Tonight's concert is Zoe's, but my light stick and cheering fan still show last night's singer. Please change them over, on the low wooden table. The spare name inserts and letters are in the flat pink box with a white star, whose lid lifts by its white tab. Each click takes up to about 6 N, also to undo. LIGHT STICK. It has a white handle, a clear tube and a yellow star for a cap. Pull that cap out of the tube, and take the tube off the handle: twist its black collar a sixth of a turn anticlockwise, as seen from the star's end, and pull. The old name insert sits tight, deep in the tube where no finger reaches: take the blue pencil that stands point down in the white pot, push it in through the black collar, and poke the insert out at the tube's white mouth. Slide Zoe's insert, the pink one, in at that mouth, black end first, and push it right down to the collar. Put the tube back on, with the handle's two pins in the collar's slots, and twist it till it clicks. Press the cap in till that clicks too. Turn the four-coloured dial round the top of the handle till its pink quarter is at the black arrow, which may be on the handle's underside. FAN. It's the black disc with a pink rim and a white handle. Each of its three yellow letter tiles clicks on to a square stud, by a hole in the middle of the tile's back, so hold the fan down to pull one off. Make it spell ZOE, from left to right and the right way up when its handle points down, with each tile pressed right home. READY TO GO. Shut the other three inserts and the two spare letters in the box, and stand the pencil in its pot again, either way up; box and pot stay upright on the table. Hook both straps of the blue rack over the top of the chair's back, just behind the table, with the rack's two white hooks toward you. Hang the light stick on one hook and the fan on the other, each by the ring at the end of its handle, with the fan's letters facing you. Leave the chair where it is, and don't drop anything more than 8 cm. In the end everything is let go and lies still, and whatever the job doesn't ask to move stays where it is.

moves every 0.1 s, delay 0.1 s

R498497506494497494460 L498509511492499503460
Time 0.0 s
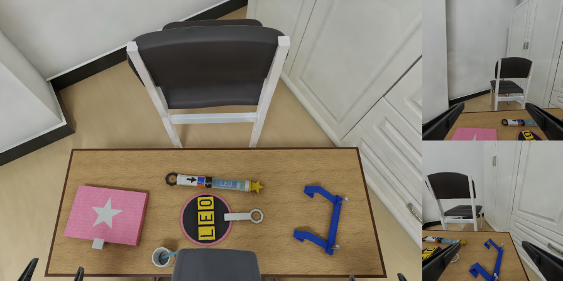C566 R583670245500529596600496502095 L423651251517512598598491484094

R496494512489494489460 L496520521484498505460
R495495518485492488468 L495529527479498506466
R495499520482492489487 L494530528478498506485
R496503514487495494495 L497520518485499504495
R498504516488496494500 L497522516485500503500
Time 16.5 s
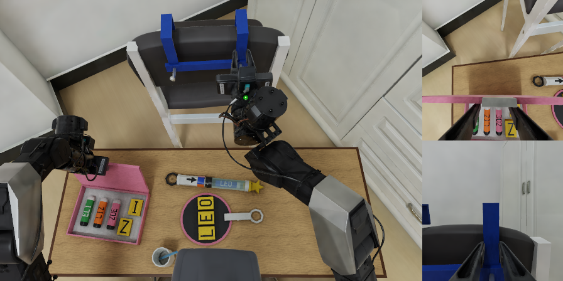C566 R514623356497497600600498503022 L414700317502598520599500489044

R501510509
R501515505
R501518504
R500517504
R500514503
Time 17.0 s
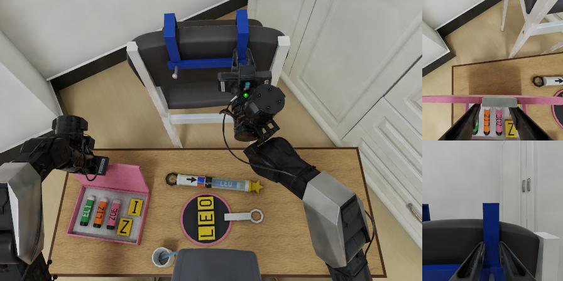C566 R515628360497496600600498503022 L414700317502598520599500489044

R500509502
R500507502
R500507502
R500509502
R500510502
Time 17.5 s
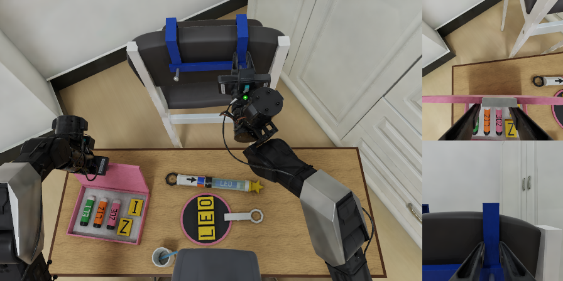C566 R515631361497496600600498503022 L414700317502598520599500489044

R499510502
R500507502500500500490
R500504501
R499503501
R499502500
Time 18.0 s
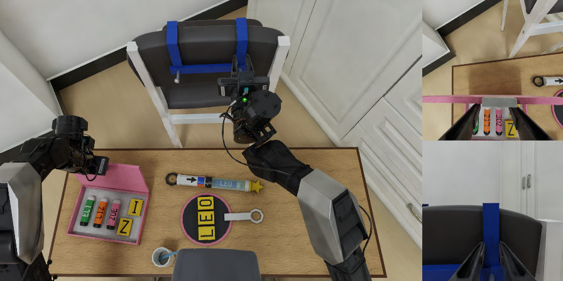C566 R515633361497496600600498503022 L414700317502598520599500489044

hold
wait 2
R500500500500500500529 L503497486501501500523
R500500500500500500529 L506494472502501499523
R503494487501500500521 L515499469499501499513
R505487474 L523505478
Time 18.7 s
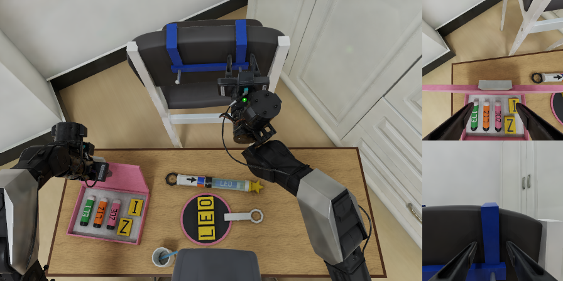C566 R515633361497495600600499503048 L415700311502598521599500489066

R507482471501500500500 L524509485498502499500
R504494474498497505496 L527514482495501499500
R503513477494494508500 L529516483495499500500
R501515486495496504500 L523513486496501500500
R503520495493496504500 L523513485496502500500
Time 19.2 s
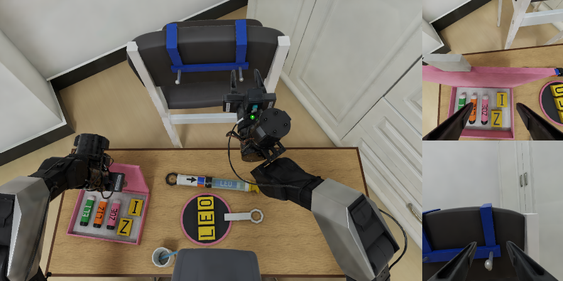C566 R516637350493501600600505507047 L428704305503598518599499489067

R503528501489494509500 L526514484496500500500
R505523501491495505500 L522512486497501500500
R507524500490498505500 L522513485497501500500
R505527496487497510500 L527514483496499500500
R505535493484497510500 L534517479495500500500
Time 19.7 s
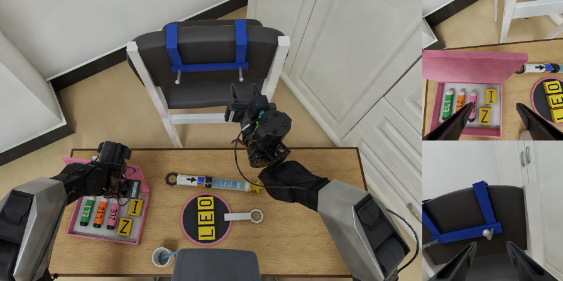C566 R516646349483512598596523514047 L437708301502599516600499492067

R506537492484498510500 L534518480495501501500
R505537491484499510500 L534517480495501501500
R505537491483499510500 L534517481496501500500
R504538490483499509500 L533516482496501500500
R505538490483500509500 L531516481495500501500
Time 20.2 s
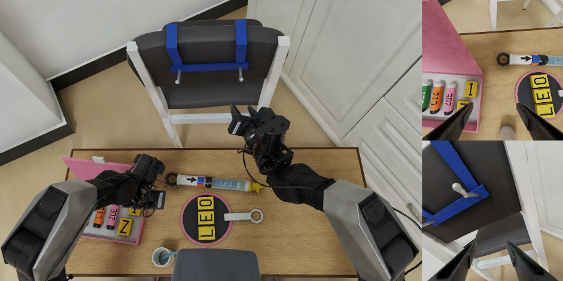C566 R516666344473536589587549507047 L455715293501599511600499496067

R504527493489500505500 L520512485496501501500
R504528493489500504500 L521511487497501501500
R502535490485500508500 L526511487498499501500
R503528492489500504500 L522509489
R504529491488501504500 L522511487497501500500
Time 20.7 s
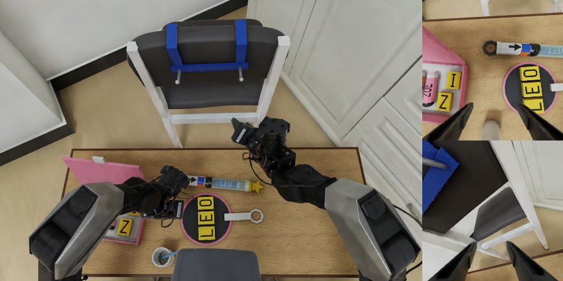C566 R516677340467548581580560497047 L465720287500600507600500497067

R502532487484501508500 L525512488497499500500
R505534483482503508500 L532514484496500501500
R508531481482505507500 L533515483496500501500
R508529479482506506500 L533516483497501501500
R508528478482507505500 L533516483497501501500
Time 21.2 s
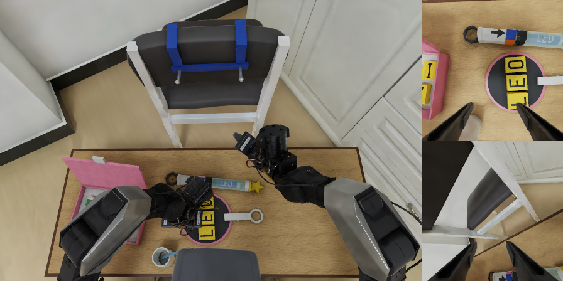C566 R517690333462562568568569476047 L478725281500600503600500500067

R507528477482507505500 L532515483496500501500
R507528477481507505500 L531514485497499501500
R507529477481507505500 L523520489498499500500
R507529477481508504500 L516526493499499499500
R507531475481508504500 L507518497
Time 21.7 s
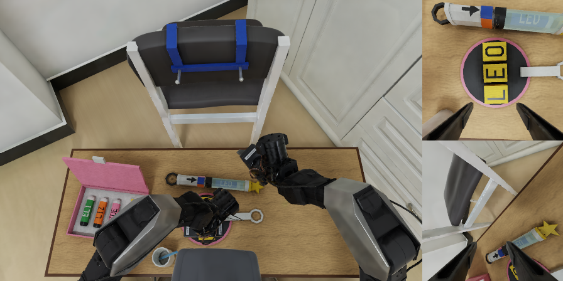C566 R519701322461576552554565446047 L491732275500600501600500503067

R506530475481508504500 L502507499
R506530474481508504500
R505529474481508504500
R505529473481508503500
R504529473481508503500
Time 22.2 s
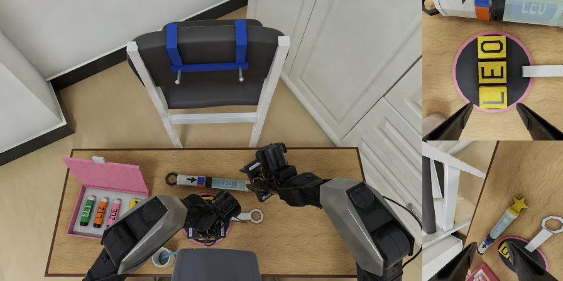C566 R520713310458584533537549421047 L492735275500600500600500503067

R503528473481509502500
R503527472481509501500
R502524470481509501500
R501522470481509500500
R501515480489505499500
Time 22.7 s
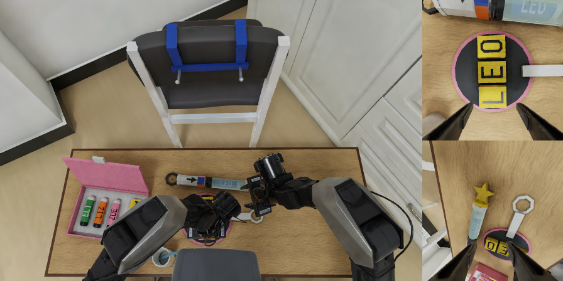C566 R521723298456589513519524405047 L493735275500600500600500503067

R502513482490504499500
R502513481488506499500
R502513481488506499500
R502510487493503499500
R502511492496501499500
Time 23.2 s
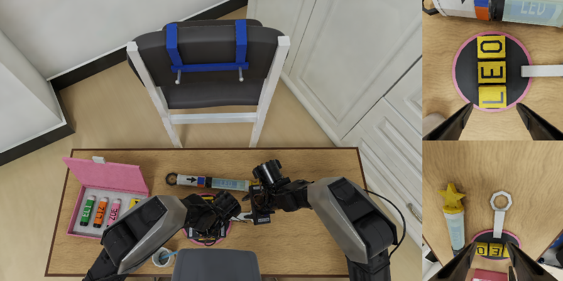C566 R521728291456590503508507401047 L493735275500600500600500503067

R502512494497502499500
R502513495497502499500
R502512495497501499500
R501512496497501499500
R502512496497502499500
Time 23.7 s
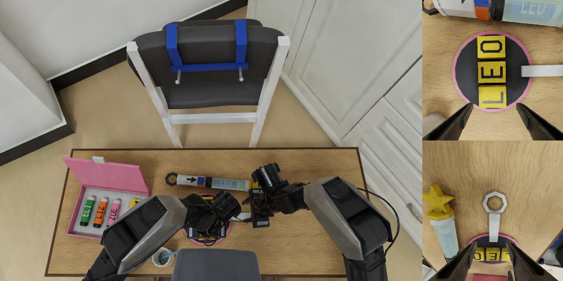C566 R521731289456590500506503400047 L493735275500600500600500503067

R502511496497502500500
R502508497
R502506497
R502504498
R502503498
